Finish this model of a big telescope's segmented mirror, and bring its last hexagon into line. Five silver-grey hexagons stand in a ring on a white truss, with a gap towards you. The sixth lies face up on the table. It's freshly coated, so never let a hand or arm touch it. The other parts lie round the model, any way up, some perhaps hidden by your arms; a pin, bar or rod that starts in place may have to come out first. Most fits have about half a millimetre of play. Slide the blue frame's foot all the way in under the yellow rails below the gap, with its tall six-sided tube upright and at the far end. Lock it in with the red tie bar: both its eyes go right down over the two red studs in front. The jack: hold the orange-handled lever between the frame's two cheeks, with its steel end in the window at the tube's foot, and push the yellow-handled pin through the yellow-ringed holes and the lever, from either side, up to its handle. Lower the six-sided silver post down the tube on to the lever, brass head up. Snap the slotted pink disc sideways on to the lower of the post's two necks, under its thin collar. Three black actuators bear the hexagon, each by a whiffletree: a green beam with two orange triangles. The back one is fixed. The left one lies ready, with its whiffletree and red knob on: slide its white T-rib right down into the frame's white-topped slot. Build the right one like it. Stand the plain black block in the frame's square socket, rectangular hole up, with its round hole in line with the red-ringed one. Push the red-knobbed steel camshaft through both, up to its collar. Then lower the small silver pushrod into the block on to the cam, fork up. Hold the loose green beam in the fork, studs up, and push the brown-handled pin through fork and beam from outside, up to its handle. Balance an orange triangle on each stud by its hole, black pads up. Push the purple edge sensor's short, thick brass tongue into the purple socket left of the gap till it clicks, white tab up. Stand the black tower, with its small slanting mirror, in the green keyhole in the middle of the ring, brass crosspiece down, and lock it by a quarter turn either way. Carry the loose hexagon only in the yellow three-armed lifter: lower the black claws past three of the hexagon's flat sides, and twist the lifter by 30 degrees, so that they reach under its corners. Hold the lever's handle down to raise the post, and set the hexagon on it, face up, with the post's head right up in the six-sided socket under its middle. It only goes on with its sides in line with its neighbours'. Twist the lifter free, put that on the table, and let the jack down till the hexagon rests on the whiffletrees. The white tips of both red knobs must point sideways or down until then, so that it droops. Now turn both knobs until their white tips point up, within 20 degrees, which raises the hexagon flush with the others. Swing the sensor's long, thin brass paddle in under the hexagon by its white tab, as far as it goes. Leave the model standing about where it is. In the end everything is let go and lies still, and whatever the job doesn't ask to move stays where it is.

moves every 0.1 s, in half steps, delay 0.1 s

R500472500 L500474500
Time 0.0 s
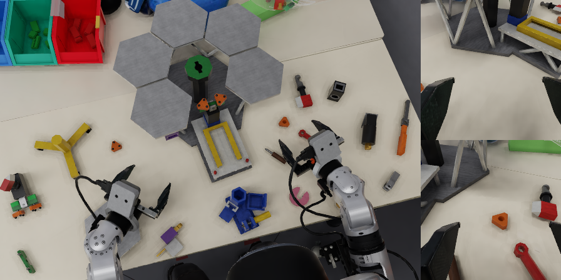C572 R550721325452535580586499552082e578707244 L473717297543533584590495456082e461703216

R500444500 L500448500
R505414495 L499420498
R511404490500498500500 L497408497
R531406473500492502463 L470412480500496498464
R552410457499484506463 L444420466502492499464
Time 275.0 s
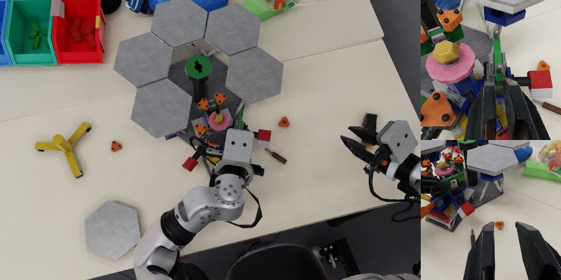C572 R564684312432539562569504573019e598684245 L517706316513549586599500485006e475697255

hold
hold
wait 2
L498500500
L496502501501500502495
hold
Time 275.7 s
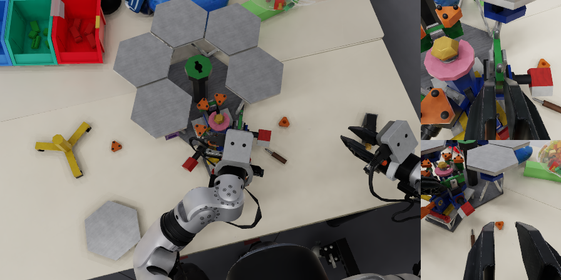C572 R564684312432539562569504573019e598684245 L517706316514549586599500484006e475697255

hold
hold
hold
hold
R492526498498498500505
R482552498497496497505
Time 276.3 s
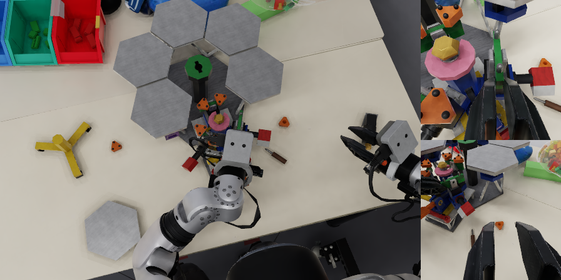C572 R563687312432540561568505573022e598686244 L516706316513549586599501484006e475697255

R474572496497494495500
R472576497498492493500
R474572498499492494500
R472572497499492494500
R472576495497492495500
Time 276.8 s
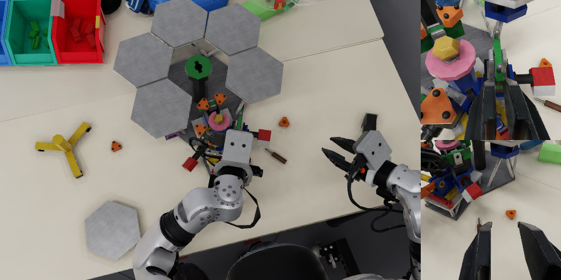C572 R558702311430544557565505576024e595691242 L516706316513549586599501484006e475697255

R472574495497492495500
R472576495497492495500
R472572495499492496500
R474564496499492496500
R480546497499494496500
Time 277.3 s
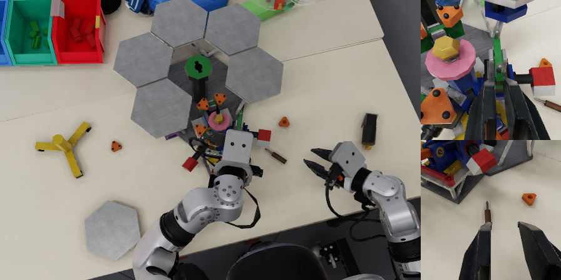C572 R552719310429548551560505580024e592696240 L516706316513549586599501484006e475697255

R482536498499494498500
R484530498
R484526496500496498500
R486520497
R488516499
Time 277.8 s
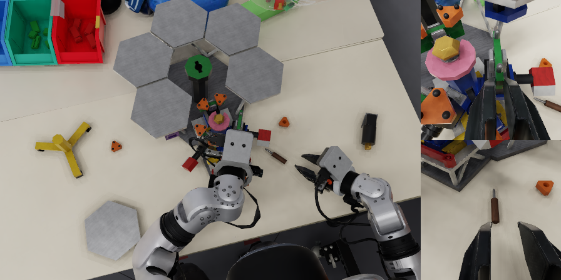C572 R550725309429551549559505581024e590698240 L516706316513549586599501484006e475697255

R488514499502496500500
R488514499
R488512499
R490508500
R492502500
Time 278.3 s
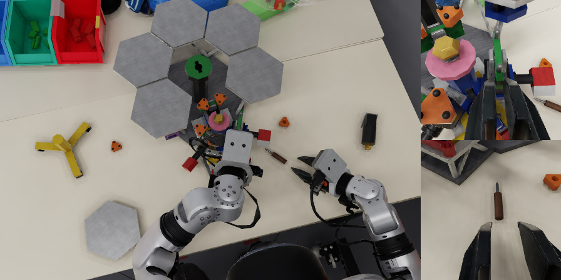C572 R549729309429551548558504581024e589699240 L516706316513549586599501484006e475697255

R492500500
R492498500
R492496500
R492496500
R492496500
R494496499
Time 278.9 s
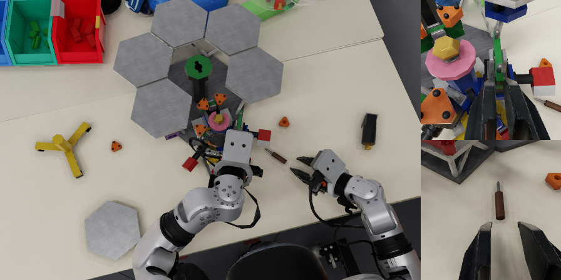C572 R548729309428551548558504582024e589699240 L516706316513549586599501484006e475697255

R496496499
hold
hold
hold
R490508508498500500500
R480516516
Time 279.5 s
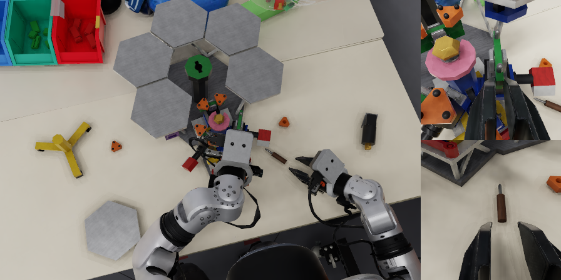C572 R547728310428550548557504582024e588700241 L516706316513549586599501484006e475697255

R477524517
R490520508
R492516506
R490512508
R487512509
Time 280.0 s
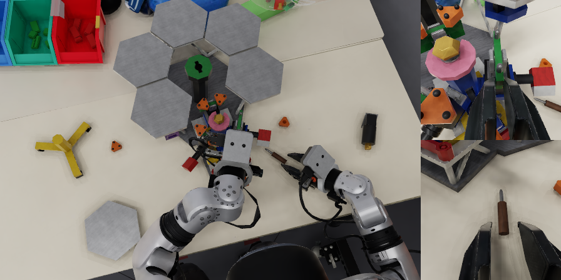C572 R543732313428550548557504582024e586702244 L516706316513549586599501484006e475697255

R490512506
R490512506
R490510508
R489510510
R495508505499502498476
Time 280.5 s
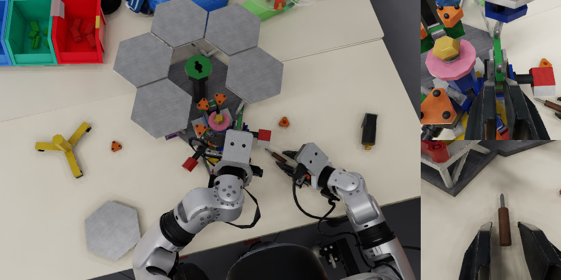C572 R541733314428550548557504582024e584702246 L516706316513549586599501484006e475697255

R498506501499502498476
R498504500498500500490
R498504500498500500492
R498504500498500500492
R500502498498500500492
R500502498
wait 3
R500482498
R501460496
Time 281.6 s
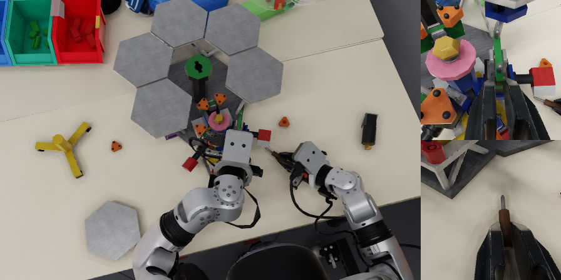C572 R541734315429552548558504581009e585702246 L516706316513549586599501485006e475697255

R499440479509490498492
R497426462519480496492
R493424459524472495492
R485420468528470496492
R481424485528468494492
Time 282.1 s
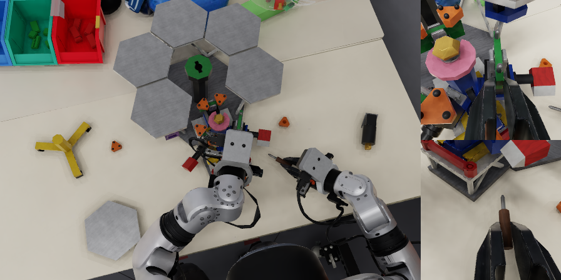C572 R540719308425551542544491589009e590697246 L516706316513549586599501485006e475697255

R478428497528468494492
R474436521526470494492
R471442534526470494492
R475458543522474493492
R484474541516482494492
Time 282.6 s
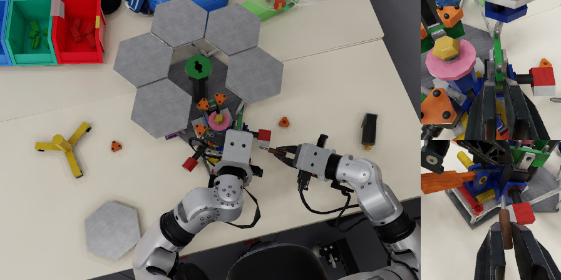C572 R533706313419547534524474594009e590693253 L516706316513549586599501485006e475697255

R489484536512486495492
R492488531509490496492
R497490522507492496492
R494490517507496498492
R490490514506496499492
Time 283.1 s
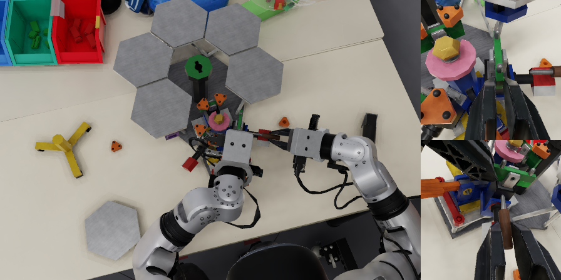C572 R530704319418549530515469594009e588691261 L516706316513549586599501485006e475697255

R488488516506498499492
R488490514506498499492
R488490514
R490490514504498501492
R493490511
